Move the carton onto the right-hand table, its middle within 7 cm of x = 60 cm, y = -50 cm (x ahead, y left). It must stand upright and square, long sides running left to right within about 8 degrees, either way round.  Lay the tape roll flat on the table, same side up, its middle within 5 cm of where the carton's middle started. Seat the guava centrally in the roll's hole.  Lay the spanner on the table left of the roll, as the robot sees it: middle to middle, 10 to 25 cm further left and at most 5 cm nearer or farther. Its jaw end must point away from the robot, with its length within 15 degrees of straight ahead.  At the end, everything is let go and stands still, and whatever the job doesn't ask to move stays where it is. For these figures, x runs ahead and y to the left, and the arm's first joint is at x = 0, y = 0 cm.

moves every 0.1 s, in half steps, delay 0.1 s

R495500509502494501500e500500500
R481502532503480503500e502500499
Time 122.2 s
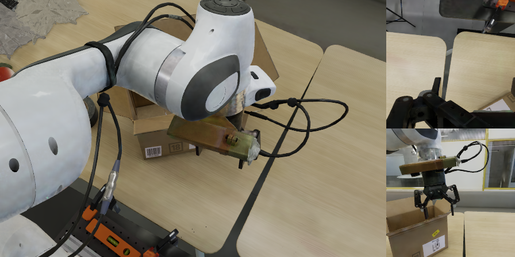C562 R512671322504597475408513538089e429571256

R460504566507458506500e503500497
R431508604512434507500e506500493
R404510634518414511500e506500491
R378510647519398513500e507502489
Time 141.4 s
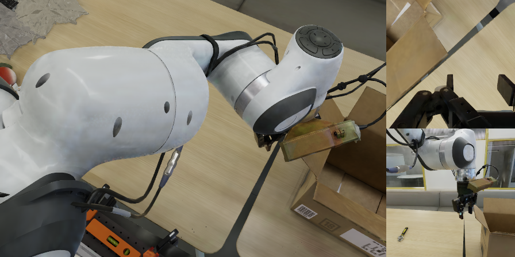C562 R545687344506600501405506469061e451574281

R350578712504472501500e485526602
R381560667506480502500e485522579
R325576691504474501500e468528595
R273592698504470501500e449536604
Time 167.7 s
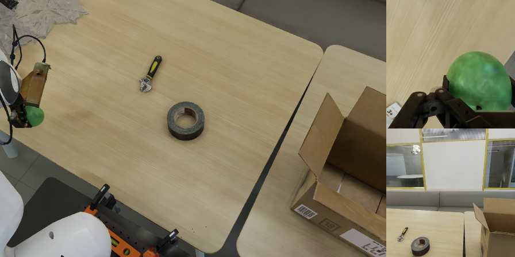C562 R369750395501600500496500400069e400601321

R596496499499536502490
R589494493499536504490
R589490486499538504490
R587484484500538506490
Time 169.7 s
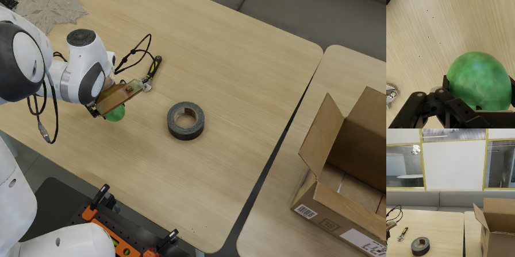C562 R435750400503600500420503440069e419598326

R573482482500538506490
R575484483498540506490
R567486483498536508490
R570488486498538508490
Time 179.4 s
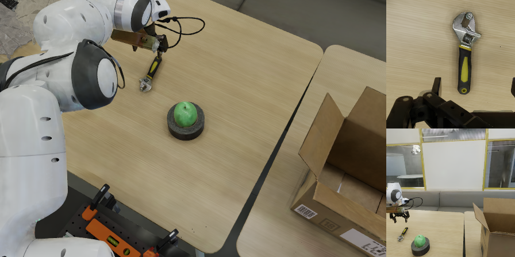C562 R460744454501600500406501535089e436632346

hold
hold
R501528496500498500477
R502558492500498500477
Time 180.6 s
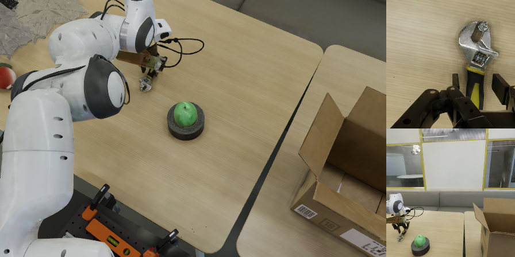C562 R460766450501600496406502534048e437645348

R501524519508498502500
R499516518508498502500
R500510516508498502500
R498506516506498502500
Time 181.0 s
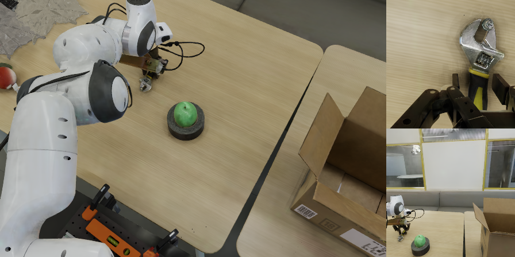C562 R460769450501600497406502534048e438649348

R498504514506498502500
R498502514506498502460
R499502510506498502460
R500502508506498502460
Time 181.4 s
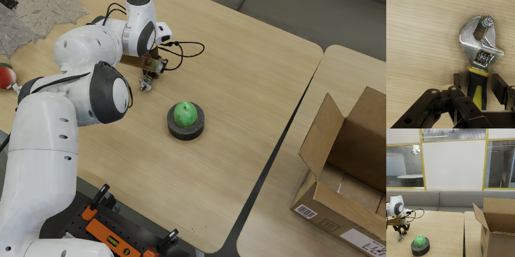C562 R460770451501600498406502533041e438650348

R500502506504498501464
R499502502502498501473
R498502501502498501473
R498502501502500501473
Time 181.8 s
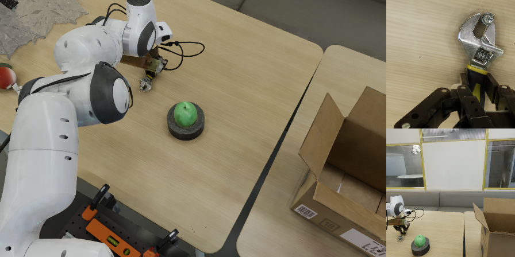C562 R460770452501600499406501533028e439650348

hold
hold
R499502496
R499502496
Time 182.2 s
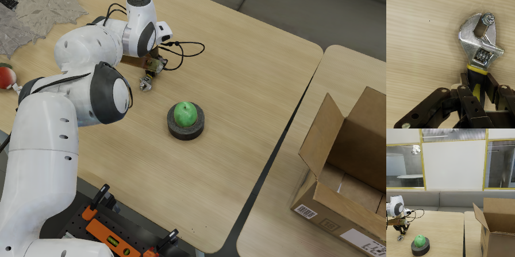C562 R460770453501600500406500533028e439650348

R499498496
R499494496
R499476496
R499456496
R500430494
R500404492
R501412490
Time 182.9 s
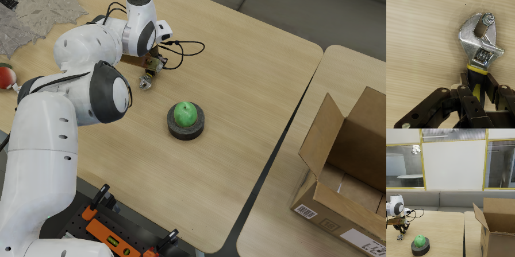C562 R460768454500600501406500533028e438649348

R500430484
R500454477494500500490
R500470475492500500490
R500478477494500500490
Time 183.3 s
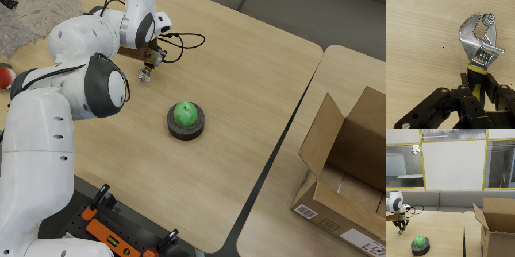C562 R460760455500600503406499533028e438643348

R501476482494498498490
R500474485
R499478489
R498484491
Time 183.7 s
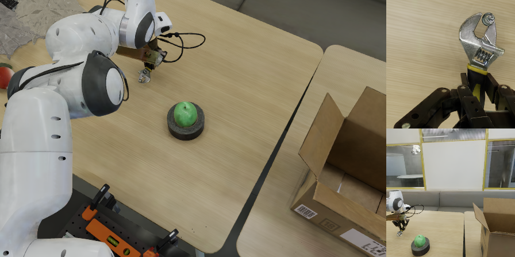C562 R460759453500600501406500533028e437641347

R500494494
R503502497
R504508501
R503508503
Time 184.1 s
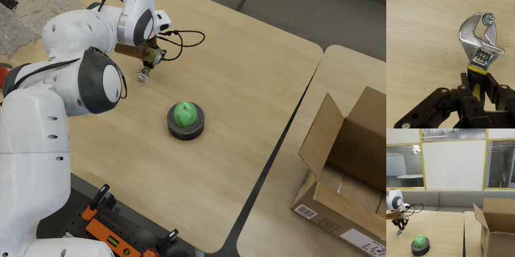C562 R460757452500600500406500533028e437638347

R503506505
R502504507
R502504507
R502504507
R502504507
R502504507
R502504507
R502504507
R502504507
R503502505
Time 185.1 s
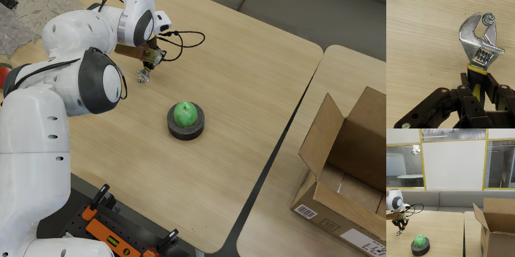C562 R460757452500600500405500533028e437639347

R503502505
hold
hold
hold
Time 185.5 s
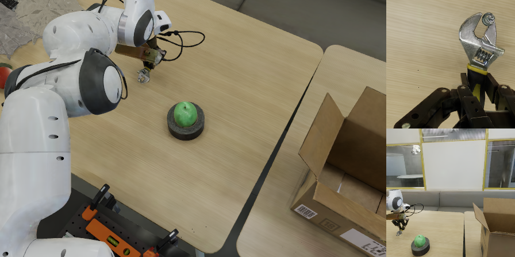C562 R460758452501600500405501532028e437640347

hold
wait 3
R499498498499476502490
R499498498499450502490
R496498499499418502490
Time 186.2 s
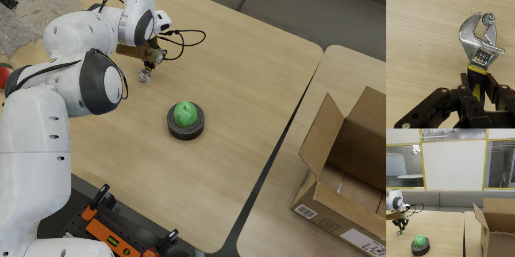C562 R460758452501600500404501527028e437640347

R496498499499400502490
R494496500499388504490
R494496500499382504490
R491494502501378504490
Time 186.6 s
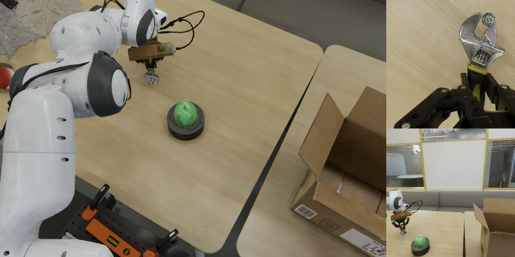C562 R461758452502600499402502478028e440640347

R491494502501376504490
R489494501501376504490
R489492501501376504490
R489492501501378504490
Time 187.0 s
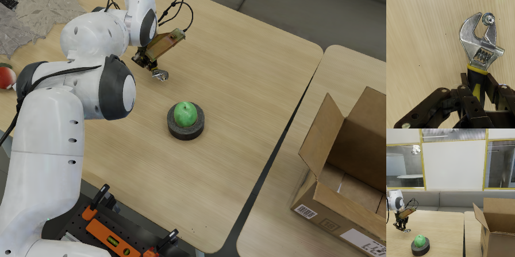C562 R461759452502600499434501425028e444640347

R489492501501378504490
R487492501501388504490
R487492501501396504490
R481492478501412504490
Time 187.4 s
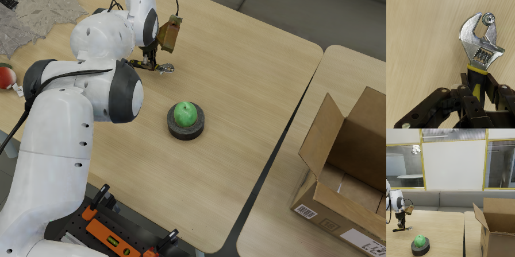C562 R462758453502600500488500401028e447640346

R476494456499424504490
R471494432499434504490
R465490414499438504490
R464484403501438504490
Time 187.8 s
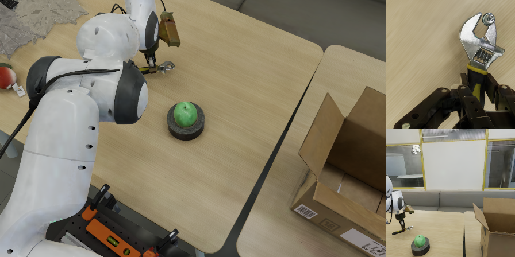C562 R462760449502600500525499403028e449637345

R464478395501438504490
R463476389501438504490
R464476387499440504490
R465488391499440504490
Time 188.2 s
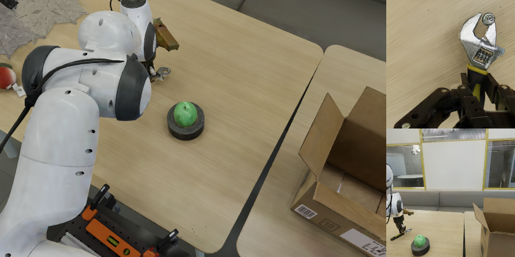C562 R459761439501600500552499415028e452628343

R467500400501440502490
R472520420501446502490
R475534439501454504490
R478534459501468504490
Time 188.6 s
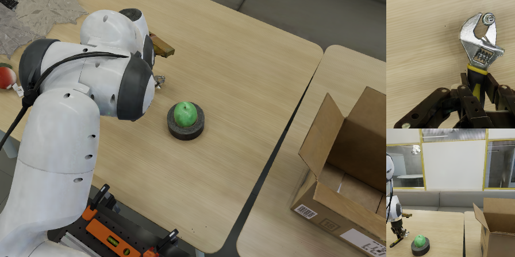C562 R457764429502600499574498433028e454622340

R480530476503482505490
R481524487505490505490
R482520491505494505490
R484512491503494503490
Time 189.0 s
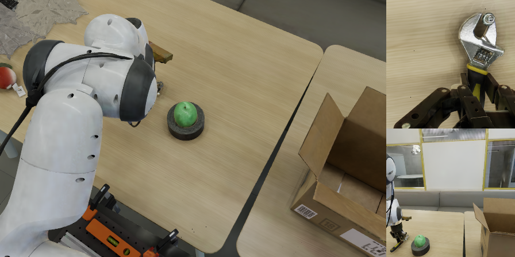C562 R456768425501600498580498439028e455624340

R485506494503496503490
R485502494503496503521
R485500496503496503521
R485500496503496503521
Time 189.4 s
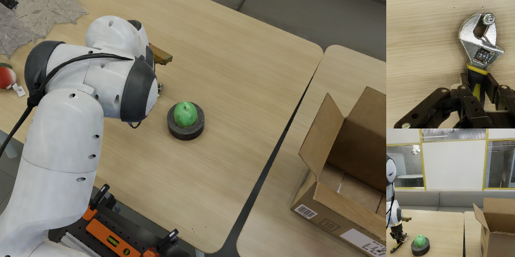C562 R456769425501600498580498440028e455625340

R485500496503498503514
R486500492503498503506
R488500491
R494500490
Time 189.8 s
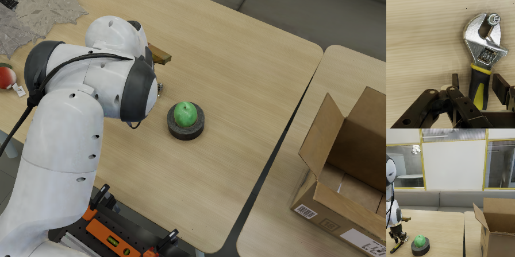C562 R455770426501600500581500441049e455624340

R498496491
R501494496
R503492497
R502492499
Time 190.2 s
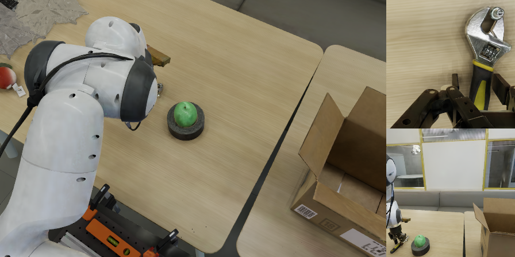C562 R454770425500600500581500441049e455624340

R501494498
R501472498
R499450498
R499408498498500501540
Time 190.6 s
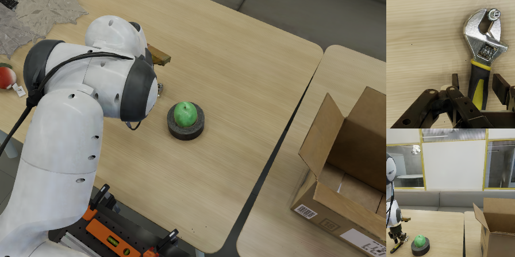C562 R455768425500600501581501441049e456622339

R499374496498500501540
R501356490496500501537
R500352484494502500528
R497396479494502500520
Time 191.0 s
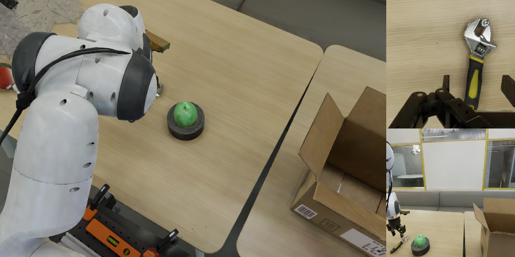C562 R455752427500600503581502442073e456613335

R496442478494502500511
R493482480493502502500
R494506484493502502500
R494510490493502504500
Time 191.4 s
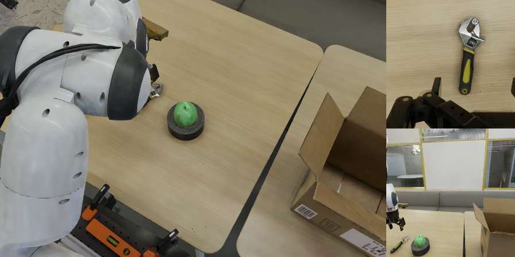C562 R455741425501600502581500442089e455605330

R497508495495502503500
R498504501
R499502504
R500502506
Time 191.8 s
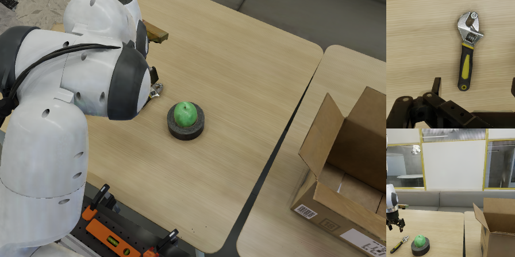C562 R454742424500600500581500441089e455605330

R500502508
R502502509
R500502508
R500504506
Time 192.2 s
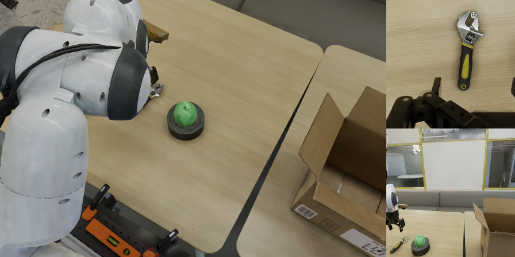C562 R455741424500600500581500441089e455605330

R498506506
R497504503
R498502501
hold
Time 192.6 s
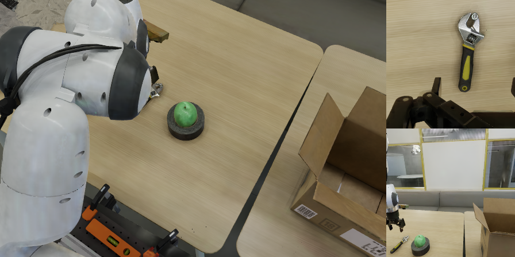C562 R455742424500600500581500441089e455605330

hold
hold
hold
hold
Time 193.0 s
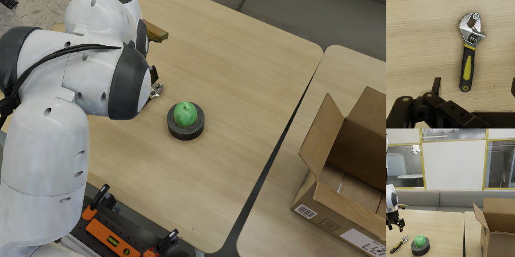C562 R454742425500600500581500441089e455606330

hold
hold
hold
hold
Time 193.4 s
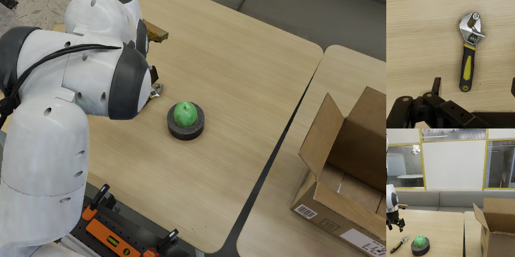C562 R454742425500600500581500441089e455606330

hold
hold
hold
hold
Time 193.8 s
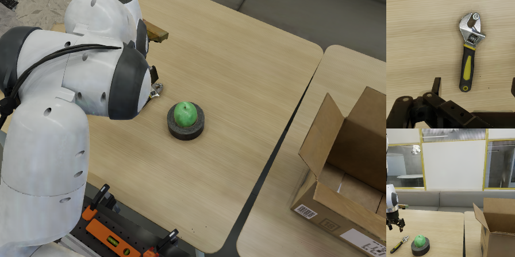C562 R454742425500600500581500441089e455606330

hold
hold
hold
hold
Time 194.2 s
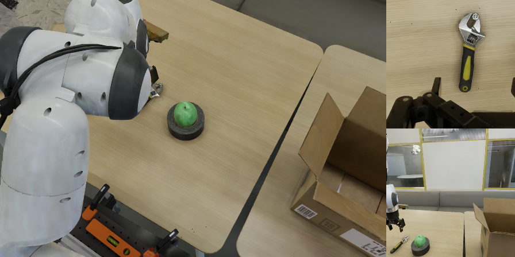C562 R454742425500600500581500441089e455606330

done
